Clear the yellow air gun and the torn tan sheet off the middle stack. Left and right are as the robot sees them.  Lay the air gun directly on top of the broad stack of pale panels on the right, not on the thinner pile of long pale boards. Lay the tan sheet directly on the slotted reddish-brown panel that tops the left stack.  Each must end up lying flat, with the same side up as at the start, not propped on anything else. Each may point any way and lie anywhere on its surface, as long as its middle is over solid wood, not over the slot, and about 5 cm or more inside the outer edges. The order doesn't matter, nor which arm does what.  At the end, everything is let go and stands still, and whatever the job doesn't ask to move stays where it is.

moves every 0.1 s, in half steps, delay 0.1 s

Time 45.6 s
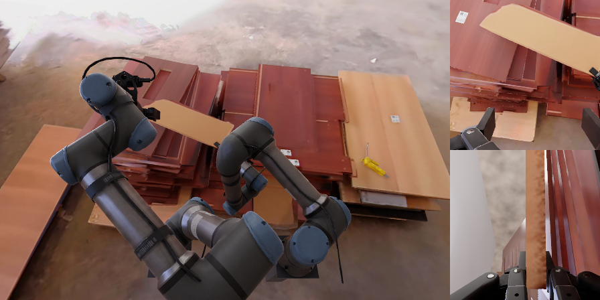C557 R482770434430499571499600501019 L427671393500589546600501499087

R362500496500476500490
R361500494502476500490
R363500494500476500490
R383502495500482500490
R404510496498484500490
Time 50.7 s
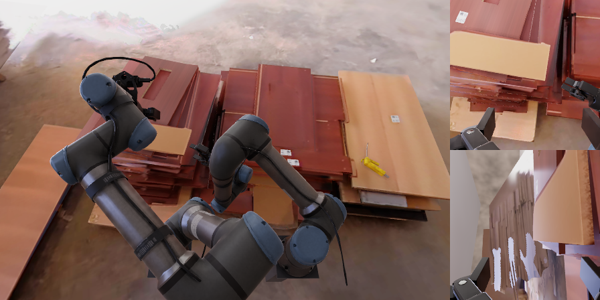C557 R454764421413509549508600496088 L427671393500589546600501499087

hold
hold
hold
hold
hold
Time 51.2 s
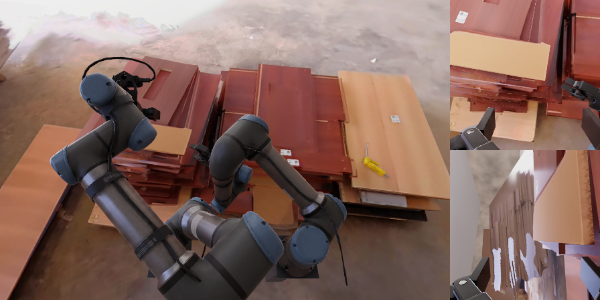C557 R454764421413509549508600496088 L427671393500589546600501499087

done
